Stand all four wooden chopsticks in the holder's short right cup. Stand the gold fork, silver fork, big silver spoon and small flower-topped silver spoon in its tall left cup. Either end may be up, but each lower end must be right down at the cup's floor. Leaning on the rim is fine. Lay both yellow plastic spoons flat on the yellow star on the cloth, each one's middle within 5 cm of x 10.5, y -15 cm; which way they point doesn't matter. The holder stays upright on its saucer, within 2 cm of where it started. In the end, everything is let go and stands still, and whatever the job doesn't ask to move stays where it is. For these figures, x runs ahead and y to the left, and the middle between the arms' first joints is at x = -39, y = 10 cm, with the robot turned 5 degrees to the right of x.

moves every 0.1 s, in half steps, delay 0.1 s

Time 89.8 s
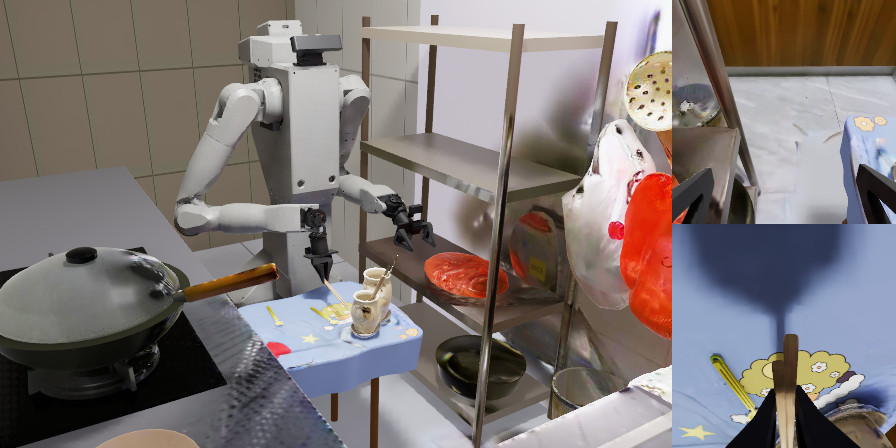C520 R491716704516597481592492538011e378674740 L572689709542540418411501455089e495672848

R528416481535542478500
R532416483537544474500
R533416481540544472500e530508491
R532418479541544470500e520504479
R533414463537542470500
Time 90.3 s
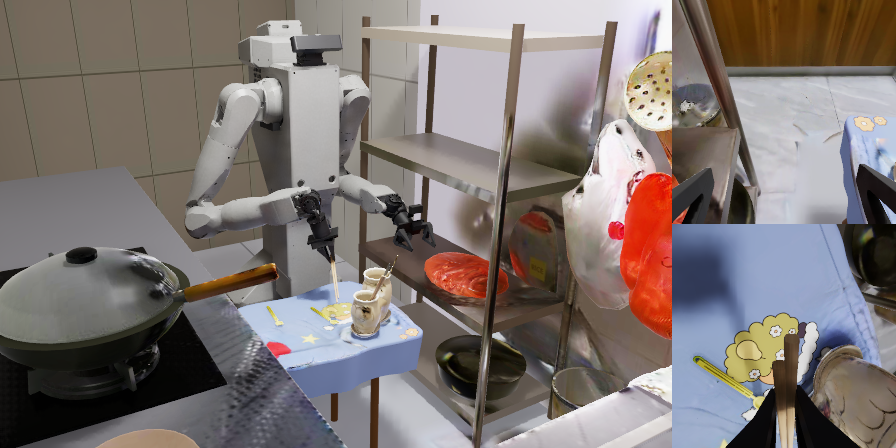C520 R498695699535594505594466493011e387678742 L572689709542540418411501455089e495672848

R541410458536544467500
R555408473541540465500e541508483
R560408478541538465500e536504472
R549410451538538471500
R547410441538540471500
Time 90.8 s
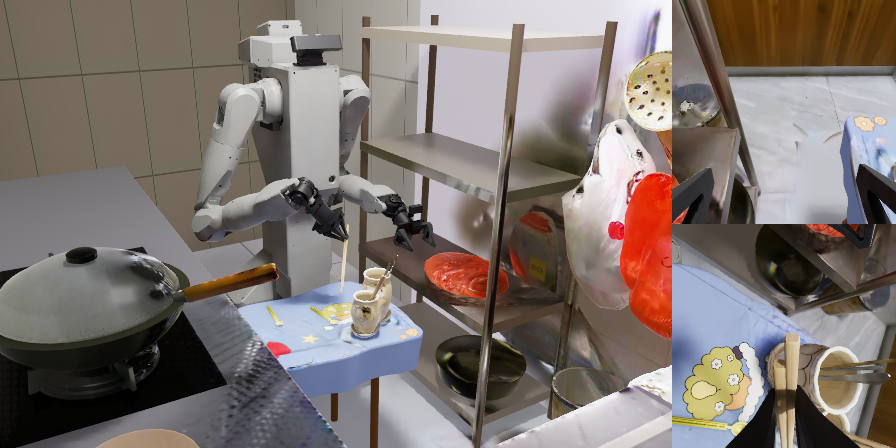C520 R508672690564575517570453446011e396679738 L572689709542540418411501455089e495672848

R558414452543538471500e568508484
R557418449545538474500e563504475
R543434421542540482500
R541442406541546483500
R547462416543544484500e585500494
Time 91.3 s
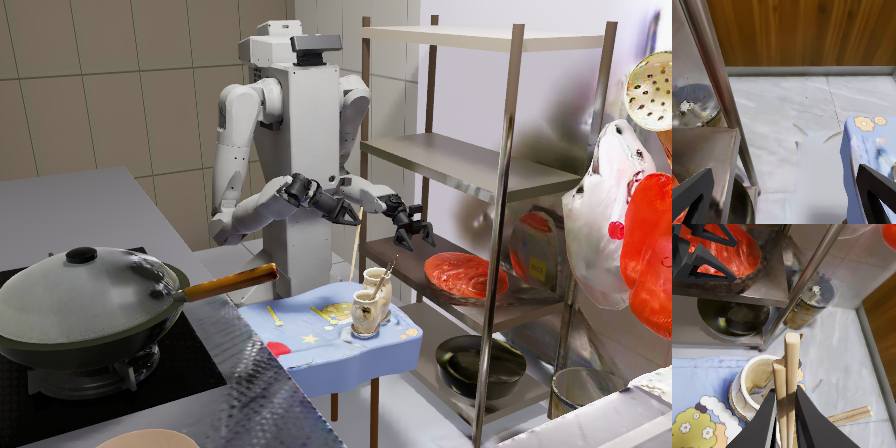C520 R519653672584554512533470411011e412681735 L572689709542540418411501455089e495672848

R545476415541542488500e582498496
R530500410538544493500
R522510408534546496500
R523538440527536496500
R518562458522530498500
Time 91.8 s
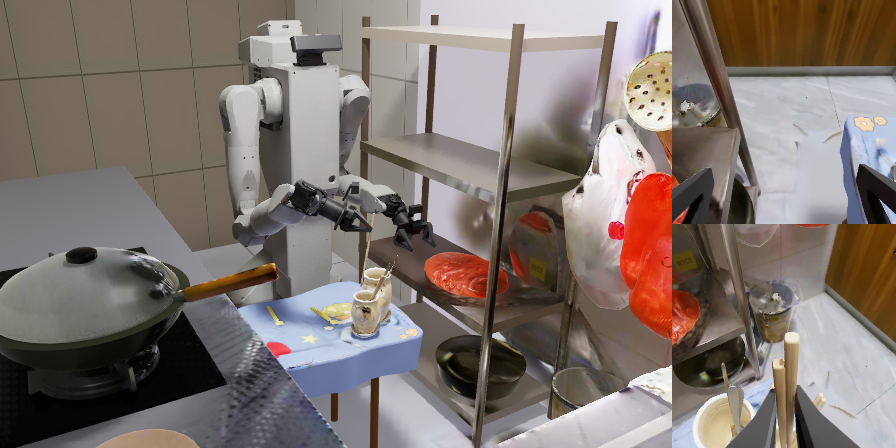C520 R526651649589545493492500400011e431681736 L572689709542540418411501455089e495672848

R506592485513516500500
R497610505506504501500e478508545
R490616515e457510538
R483616511
R491584509
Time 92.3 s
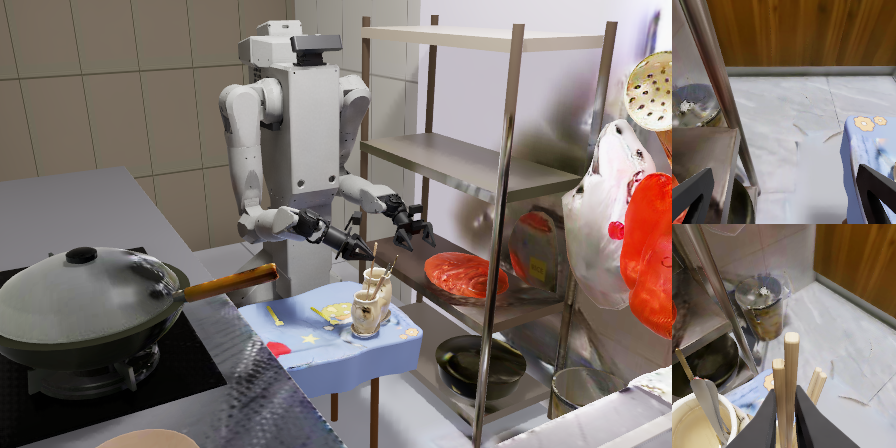C520 R527673646589545488483507402011e433682745 L572689709542540418411501455089e495672848

R496552507
R501522503e477502497
Re480502491
R497502501
R496500498
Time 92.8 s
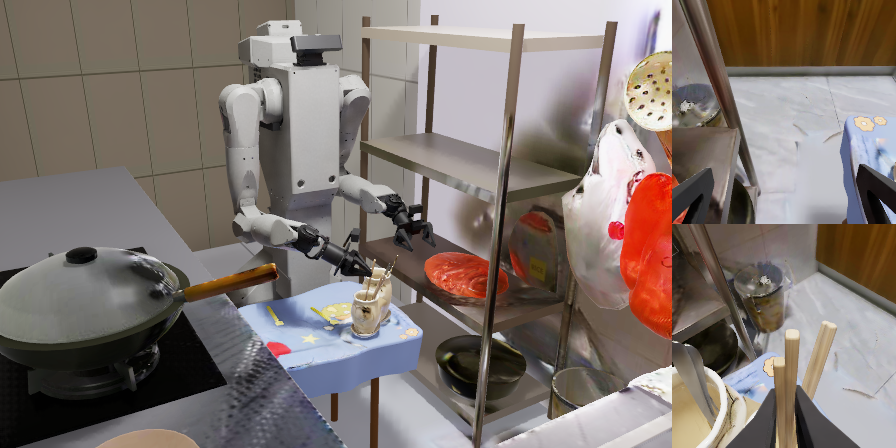C520 R526684647588546488483508402011e428682748 L572689709542540418411501455089e495672848

hold
hold
hold
R500500500500500500514
R500500500500500500513
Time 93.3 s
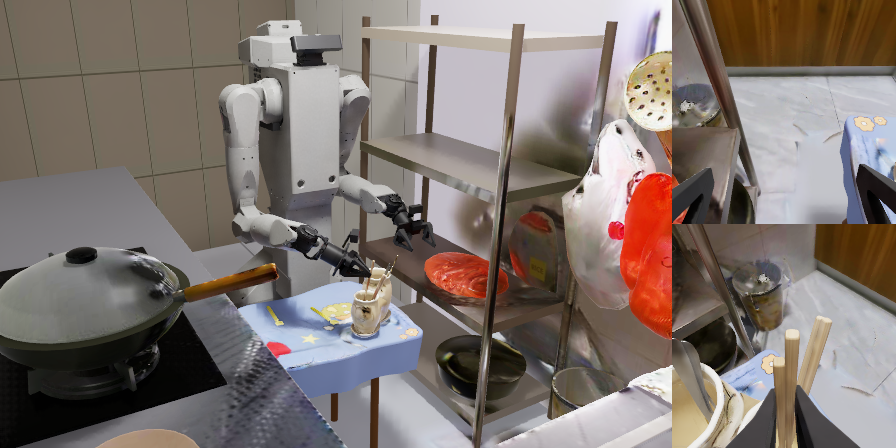C520 R525684647588546488482508402013e428682748 L572689709542540418411501455089e495672848

R502500501500500500508
hold
hold
hold
R493496501498500495500
